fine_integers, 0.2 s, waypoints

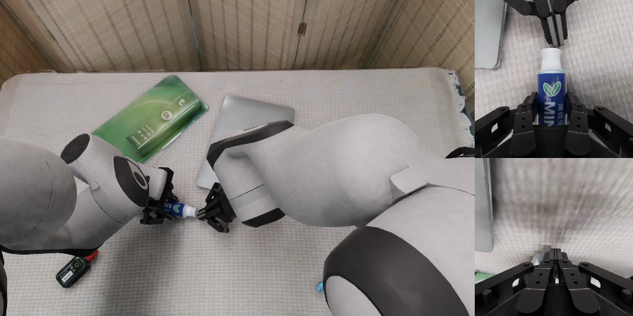R 365 77 33, -10 69 -72, -99 -14 0, 1. L 384 166 26, -6 -33 -94, -99 17 1, 35. Camera 152 -39 863, 41 4 -91, 2 -100 -3
36477,7655,3282,-19064,16539,7729,136,38366,16570,2611,18420,-21875,3128,3495

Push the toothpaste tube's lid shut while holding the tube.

37051,8442,2686,-18982,16539,7788,0,38274,16394,2710,18368,-21872,3123,40
